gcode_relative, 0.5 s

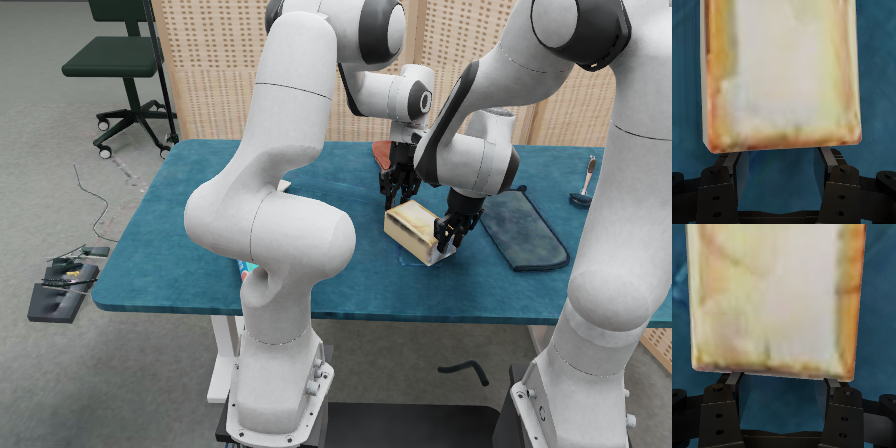R 353 -65 54, -2 13 -99, 67 -73 -11, 40. L 485 59 52, -43 8 -90, -62 71 35, 40. Camera -572 82 821, 78 9 -62, 12 -99 0

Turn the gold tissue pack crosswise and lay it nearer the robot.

T1 G91 G1 X-6.1 Y-4.3 Z33.7 A0.2 B0.2 C4.2 S39.9
T2 G91 G1 X-13.7 Y3.2 Z33.5 A0.0 B-0.2 C4.3 S39.6
